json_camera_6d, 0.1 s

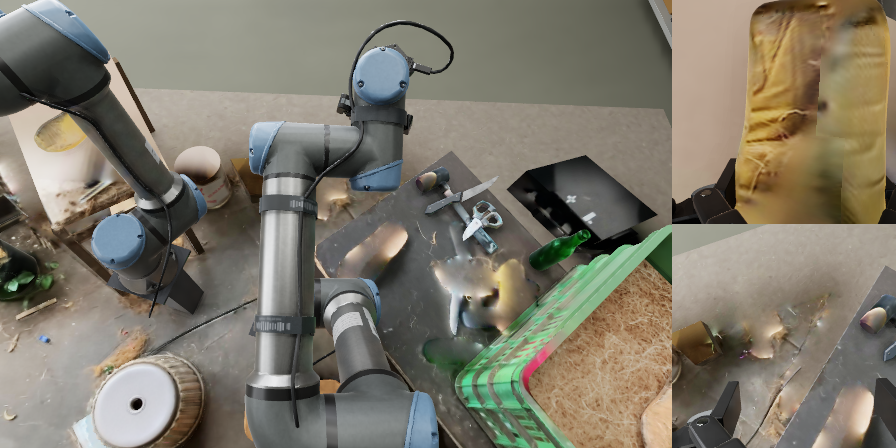R 79 -216 838, 6 -6 100, 95 31 -4, 87. L -754 -318 1164, 18 51 84, 72 51 -46, 80. Camera 1086, 10 -38 -92
{"right": {"position": [0.079, -0.216, 0.838], "rotation": [0.311, -0.948, -0.072, 0.949, 0.314, -0.038], "gripper": 0.087}, "left": {"position": [-0.754, -0.318, 1.164], "rotation": [0.667, -0.690, 0.280, 0.723, 0.511, -0.465], "gripper": 0.080}}

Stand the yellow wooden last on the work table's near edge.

{"right": {"position": [0.079, -0.216, 0.838], "rotation": [0.311, -0.948, -0.072, 0.949, 0.314, -0.038], "gripper": 0.087}, "left": {"position": [-0.748, -0.322, 1.164], "rotation": [0.683, -0.679, 0.270, 0.710, 0.528, -0.466], "gripper": 0.039}}
